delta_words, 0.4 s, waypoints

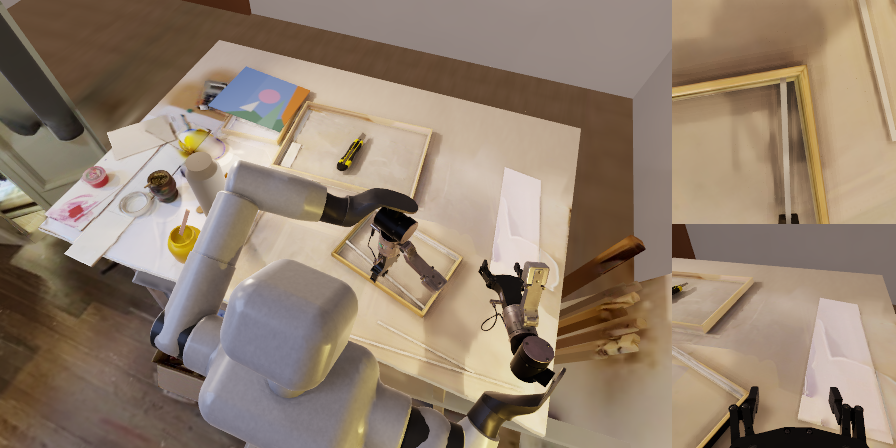R 403 875 436, 9 29 95, 99 2 -10, 71. L 121 964 468, 0 100 0, -71 0 -70, 4. Camera 985, -1 84 54, 100 1 0

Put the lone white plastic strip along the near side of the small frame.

L left 8 down 1 near 12 ccw 7 close 4
